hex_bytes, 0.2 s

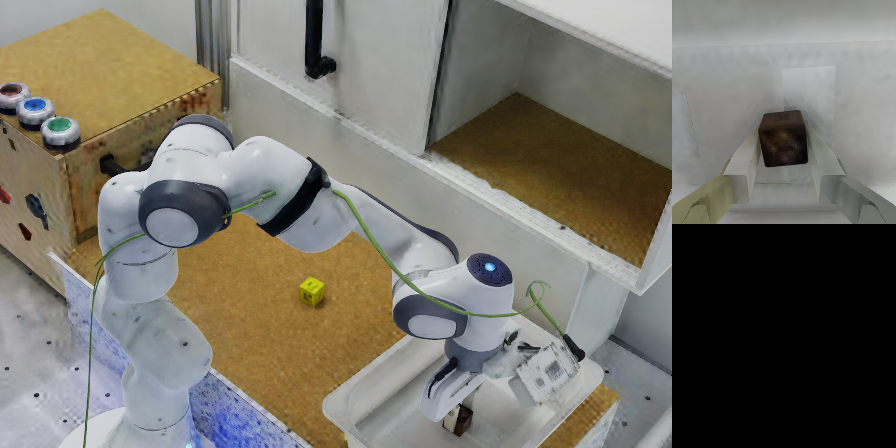R 278 1259 1020, 0 100 0, 70 0 72, 38. Camera 1284, 4 64 77, 100 -6 0

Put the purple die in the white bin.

7FA8047FE800800800FFF
